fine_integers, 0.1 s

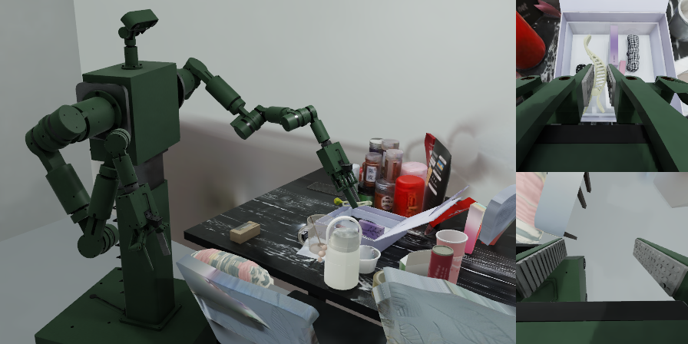R 320 -441 101, 31 -1 -95, -2 -100 0, 85. L 739 159 100, 54 -20 -81, -35 -94 0, 17. Camera 1033 -1614 854, -32 88 -34, 94 34 0
32008,-44077,10085,30949,-278,4932,8520,73924,15891,9986,28468,-5183,9103,1733

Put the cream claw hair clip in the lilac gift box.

32008,-44077,10085,30949,-278,4932,8520,74078,15788,8680,28633,-4818,9005,1162
